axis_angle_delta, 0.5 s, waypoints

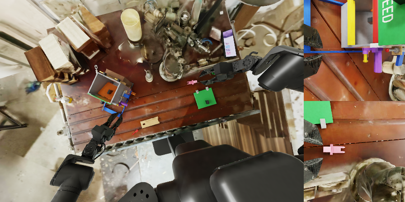R 350 -197 70, 5 37 -93, 99 -11 1, 28. L 257 369 54, 52 -44 -73, -64 -77 0, 15. Camera 288 136 700, 1 1 -100, -25 -97 -1

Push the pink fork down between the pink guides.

right position: -0.2 1.9 -4.6; rotation: -0.61 0.79 -0.09 0.7; gripper: 4.0
